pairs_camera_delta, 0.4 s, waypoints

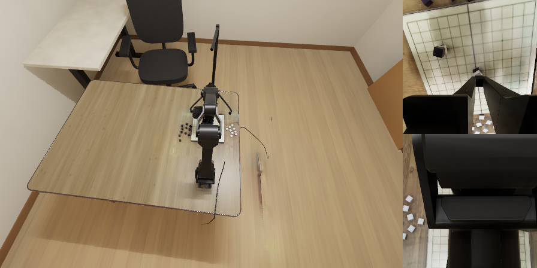R 41 -60 955, 0 48 88, 21 -86 47, 8. Camera 865, 0 -48 -88

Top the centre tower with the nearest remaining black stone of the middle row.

position x=+0 y=+3 z=+6 rotation rx=+0.0 ry=+0.0 rz=-0.1 grip=-4
